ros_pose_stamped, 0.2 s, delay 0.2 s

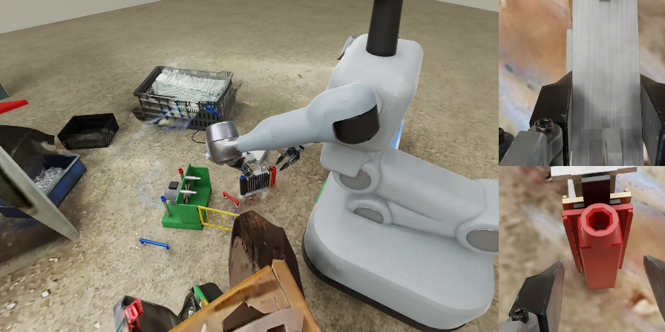R 288 -131 127, 45 53 -72, 75 -66 -2, 45. L 373 -28 108, -36 -44 -82, -77 64 0, 29. Camera -36 773 1090, 34 -62 -71, -88 -48 0
right_pose: {position: {x: 0.2877, y: -0.1309, z: 0.1270}, orientation: {x: -0.846, y: -0.376, z: -0.340, w: 0.162}}
right_gripper: {position: 0.0455}
left_pose: {position: {x: 0.3732, y: -0.0281, z: 0.1084}, orientation: {x: 0.408, y: -0.862, z: 0.128, w: 0.272}}
left_gripper: {position: 0.0290}

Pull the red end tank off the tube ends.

right_pose: {position: {x: 0.2896, y: -0.1288, z: 0.1184}, orientation: {x: -0.842, y: -0.385, z: -0.342, w: 0.163}}
right_gripper: {position: 0.0449}
left_pose: {position: {x: 0.3733, y: -0.0279, z: 0.1085}, orientation: {x: 0.407, y: -0.863, z: 0.128, w: 0.271}}
left_gripper: {position: 0.0000}
